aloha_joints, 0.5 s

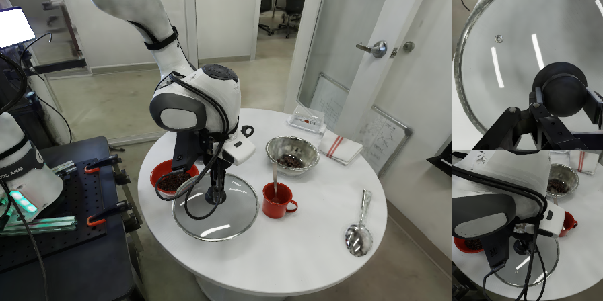R joints -11 23 -10 -139 6 162 -3, 445 -181 135, -2 -1 -100, 39 92 -2, 45. Camera 259 -576 649, 36 68 -64, 90 -44 3
[-0.194, 0.402, -0.170, -2.435, 0.109, 2.828, -0.046, 0.50]

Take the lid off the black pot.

[-0.341, 0.616, -0.085, -2.324, 0.196, 2.942, -0.133, 0.05]
